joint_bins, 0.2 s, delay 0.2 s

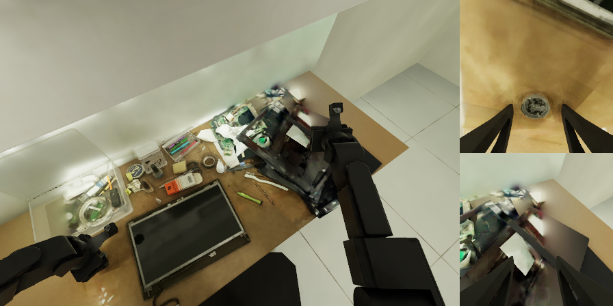R joints -5 7 0 -87 -1 1 34, 603 -260 177, 84 -7 -53, 0 -99 12, 49. L joints -17 -54 -31 83 27 -17 -42, 252 414 15, 1 0 -100, -68 -74 -1, 55. Torso joints 0. Base. Camera 217 26 694, 50 0 -86, 0 -100 0

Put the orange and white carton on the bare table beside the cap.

128 128 128 128 128 128 128 81 128 126 129 145 130 130 113 144 128 128 128 128
